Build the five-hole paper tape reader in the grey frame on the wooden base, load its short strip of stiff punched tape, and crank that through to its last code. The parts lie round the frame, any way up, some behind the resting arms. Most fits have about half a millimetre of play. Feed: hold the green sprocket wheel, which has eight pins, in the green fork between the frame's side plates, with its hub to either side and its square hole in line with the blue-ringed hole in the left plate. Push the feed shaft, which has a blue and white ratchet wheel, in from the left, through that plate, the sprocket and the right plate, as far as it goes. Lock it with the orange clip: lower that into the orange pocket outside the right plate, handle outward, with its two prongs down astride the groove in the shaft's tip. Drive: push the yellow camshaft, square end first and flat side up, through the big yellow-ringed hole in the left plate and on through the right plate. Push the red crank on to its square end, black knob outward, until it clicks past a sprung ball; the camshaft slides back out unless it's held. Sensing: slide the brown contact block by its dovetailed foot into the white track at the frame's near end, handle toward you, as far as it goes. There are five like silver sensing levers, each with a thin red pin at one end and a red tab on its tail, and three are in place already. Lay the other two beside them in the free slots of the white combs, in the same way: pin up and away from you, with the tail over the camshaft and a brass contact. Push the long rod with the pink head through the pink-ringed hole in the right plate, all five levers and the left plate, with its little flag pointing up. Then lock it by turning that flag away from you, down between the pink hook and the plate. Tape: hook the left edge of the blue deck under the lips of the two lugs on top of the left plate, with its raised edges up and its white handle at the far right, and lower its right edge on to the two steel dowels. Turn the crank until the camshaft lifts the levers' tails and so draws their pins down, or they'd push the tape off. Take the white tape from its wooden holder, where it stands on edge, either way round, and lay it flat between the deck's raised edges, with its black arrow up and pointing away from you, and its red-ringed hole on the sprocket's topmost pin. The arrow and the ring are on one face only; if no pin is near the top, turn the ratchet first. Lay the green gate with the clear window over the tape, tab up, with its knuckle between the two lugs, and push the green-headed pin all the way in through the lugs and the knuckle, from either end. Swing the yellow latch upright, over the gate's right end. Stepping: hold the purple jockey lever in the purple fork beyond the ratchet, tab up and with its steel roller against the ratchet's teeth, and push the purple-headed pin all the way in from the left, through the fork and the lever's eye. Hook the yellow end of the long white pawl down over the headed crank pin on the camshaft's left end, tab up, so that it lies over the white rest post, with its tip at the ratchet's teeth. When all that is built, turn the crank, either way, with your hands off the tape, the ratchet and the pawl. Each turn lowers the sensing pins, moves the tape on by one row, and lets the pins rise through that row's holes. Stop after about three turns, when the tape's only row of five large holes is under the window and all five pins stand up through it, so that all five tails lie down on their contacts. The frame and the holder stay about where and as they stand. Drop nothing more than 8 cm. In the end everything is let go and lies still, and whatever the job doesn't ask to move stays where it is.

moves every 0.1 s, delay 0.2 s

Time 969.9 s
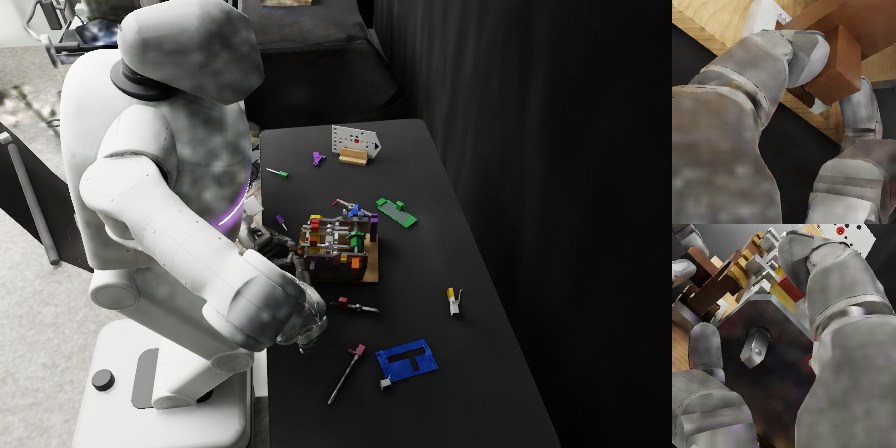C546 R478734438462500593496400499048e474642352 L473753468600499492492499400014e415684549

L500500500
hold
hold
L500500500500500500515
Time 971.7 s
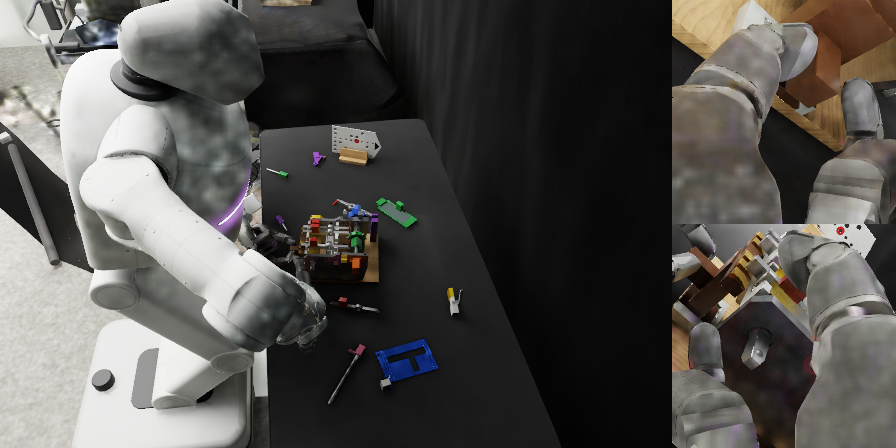C546 R478734438462500593496400499048e474642352 L472749468600499492492498400023e413683551

L495489502
L498498502
hold
hold
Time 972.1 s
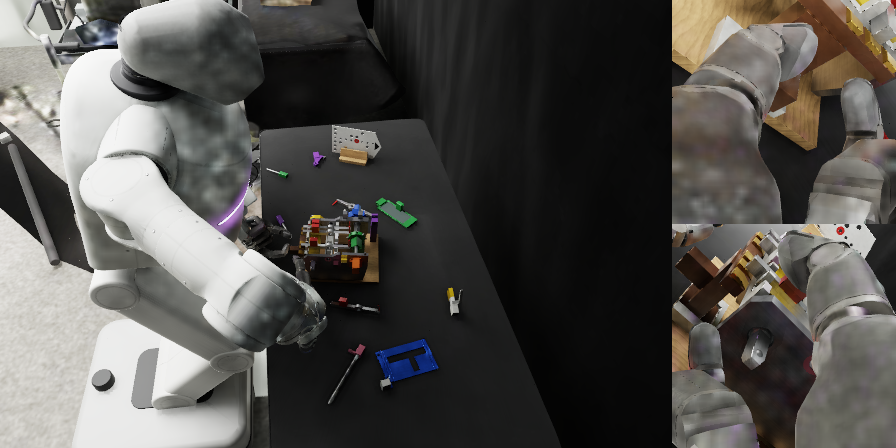C546 R478734438462500593496400499048e473641351 L470744469600499492492498400023e412680554

hold
R501492499497507502500
R502484499493513504500
R503484499491514505500
R503487498491515505500
R498490501492513507500
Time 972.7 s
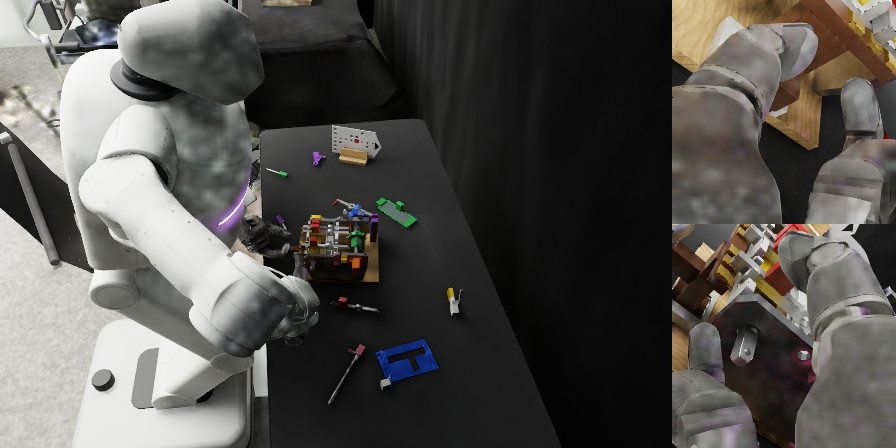C546 R478730438477508597502400508048e470638347 L470744469600499492492499400023e412680554

R492491505493511510500
R492496502493509511500
R494501497493508511500
R503501497494507506500
